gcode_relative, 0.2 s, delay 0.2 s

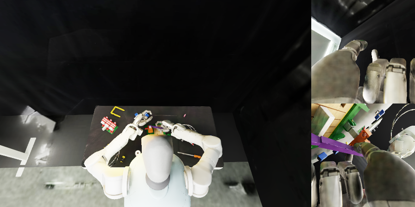R 471 -13 83, -11 84 -53, -99 -13 -2, 9, tips -33 -87 197, -30 -101 197, -18 -76 102, 2 -77 94, 20 -85 82. L 500 32 260, 15 -99 7, 98 14 -15, 20, tips -44 85 194, -43 112 194, -20 77 100, 0 79 94, 18 86 83. Camera -91 25 1366, 54 -2 -84, -2 -100 1

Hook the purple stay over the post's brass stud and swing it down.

T1 G91 G1 X0.8 Y-0.3 Z0.6 A0.1 B-0.4 C-0.1 S20.1
T2 G91 G1 X0.0 Y0.0 Z0.0 A0.0 B0.0 C0.0 S22.7
